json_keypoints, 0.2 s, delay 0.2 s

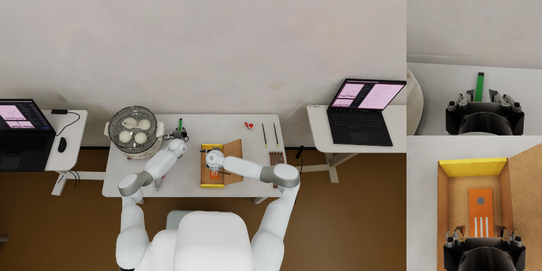R 495 -72 45, 19 0 -98, 0 -100 0, 67. L 760 164 52, 79 8 -61, 10 -99 1, 36. Camera 58 -16 1413, 43 1 -90, 3 -100 0
{"right": {"points": [471.6, -71.7, 163.0, 494.9, -28.0, 45.3, 494.6, -115.3, 45.2]}, "left": {"points": [665.5, 154.6, 125.3, 762.8, 136.1, 52.1, 757.1, 191.6, 51.7]}}

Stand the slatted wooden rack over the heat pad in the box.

{"right": {"points": [480.9, -86.0, 263.0, 508.4, -56.4, 146.3, 508.1, -115.6, 146.2]}, "left": {"points": [665.7, 154.7, 125.5, 763.0, 135.9, 52.3, 757.2, 192.0, 51.9]}}
